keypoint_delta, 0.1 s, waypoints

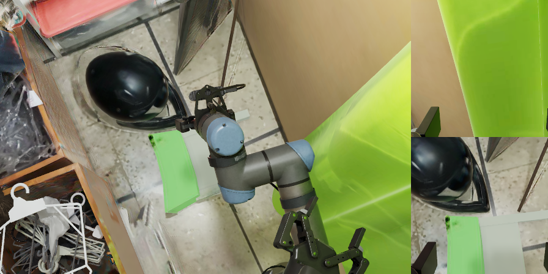R -12 1325 356, -19 90 40, 97 11 21, 88. L 217 843 64, 49 23 84, 83 16 -53, 88. Camera 1808, 0 98 22, 100 0 0

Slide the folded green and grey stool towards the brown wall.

R489519501504504494504502492 L505501496504503493508504498
